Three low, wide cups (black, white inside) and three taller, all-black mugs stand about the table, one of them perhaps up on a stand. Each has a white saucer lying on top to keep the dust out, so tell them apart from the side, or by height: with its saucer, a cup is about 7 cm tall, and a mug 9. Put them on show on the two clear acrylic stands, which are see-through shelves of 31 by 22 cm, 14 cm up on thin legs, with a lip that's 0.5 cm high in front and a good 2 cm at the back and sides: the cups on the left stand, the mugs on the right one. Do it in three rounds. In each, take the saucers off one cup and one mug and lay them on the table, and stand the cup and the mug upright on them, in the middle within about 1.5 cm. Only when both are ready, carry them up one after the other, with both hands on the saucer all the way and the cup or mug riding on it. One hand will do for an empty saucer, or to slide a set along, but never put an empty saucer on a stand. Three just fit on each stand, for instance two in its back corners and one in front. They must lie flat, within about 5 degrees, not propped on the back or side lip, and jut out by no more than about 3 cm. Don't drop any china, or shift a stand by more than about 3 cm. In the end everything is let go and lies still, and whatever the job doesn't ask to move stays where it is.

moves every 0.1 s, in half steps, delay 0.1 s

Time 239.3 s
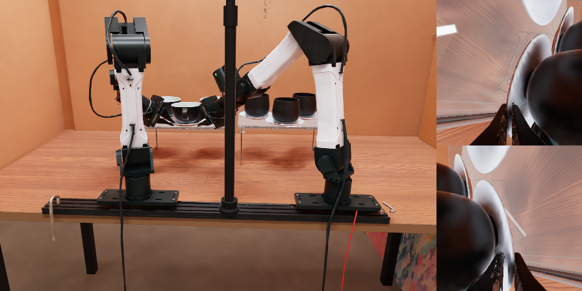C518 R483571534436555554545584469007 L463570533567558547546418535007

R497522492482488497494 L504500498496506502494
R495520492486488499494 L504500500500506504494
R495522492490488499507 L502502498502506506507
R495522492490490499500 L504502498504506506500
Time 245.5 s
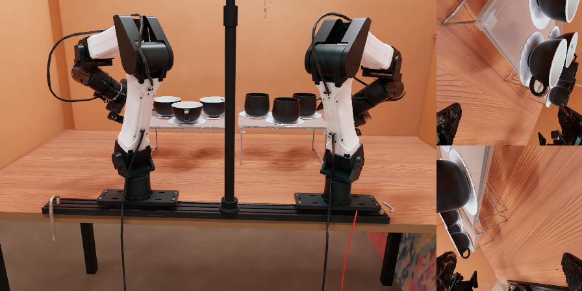C518 R579563502445562556531577444095 L443555512554561558542421544096

R525456516525500486500 L509516479499494492500
R525456516525500486500 L509516479499494492500
R519456517525500484500 L511514481499496490500
R515456519525500484500 L511514485499496490500
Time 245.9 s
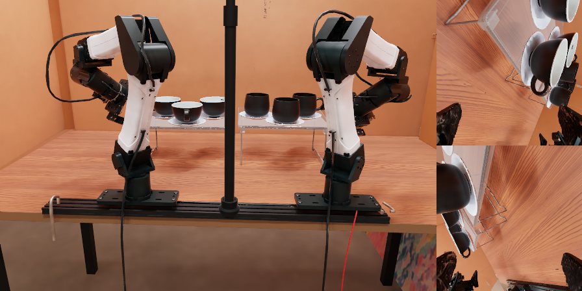C518 R581563501445562556531578445095 L443555511553561559542421544096

R511456519523502486500 L511514487499496490500
R511458519523502486500 L511514485497496490500
R511458519521504489500 L511514485497496490500
R511458519521504489500 L507510491500498494500
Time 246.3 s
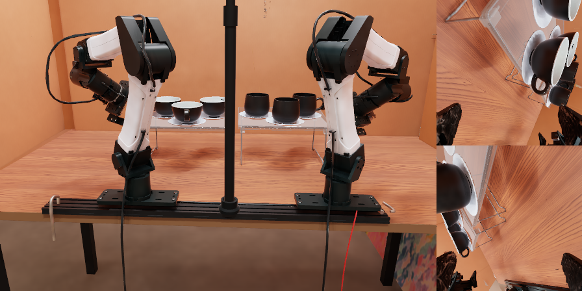C518 R582562502445562557532578447095 L443556510554560559540420545096

R507464514519502491500 L506504496
R505474510514502493500 L502502498
R502486506508502495500
R502494502
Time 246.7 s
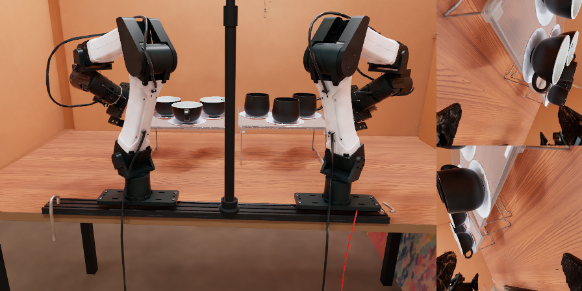C518 R583558503448559562535581453095 L444557510555559559538419545096

hold
hold
hold
hold
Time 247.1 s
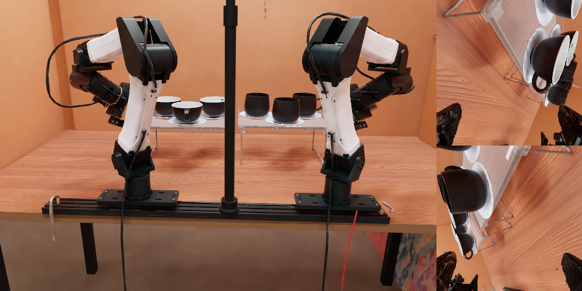C518 R583557504449558563535581453095 L444557510555559559538419545096

hold
hold
hold
hold
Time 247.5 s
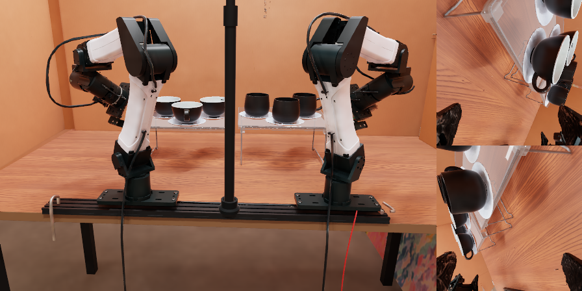C518 R583557504449558563535581453095 L444557510555559559538419545096

hold
hold
hold
hold
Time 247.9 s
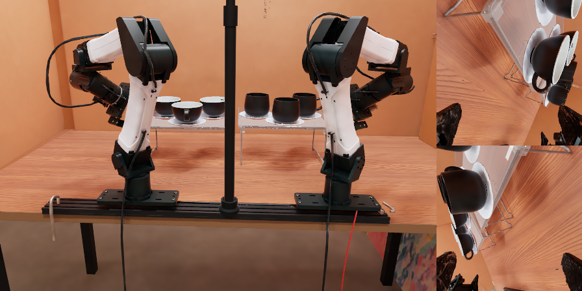C518 R583557504449558563535581453095 L444557510555559559538419545096

hold
hold
hold
hold
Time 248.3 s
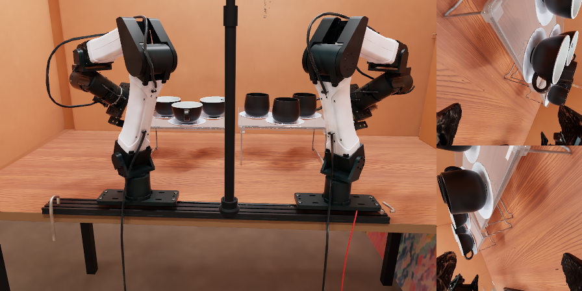C518 R583557504449558563535581453095 L444557510555559559538419545096

done
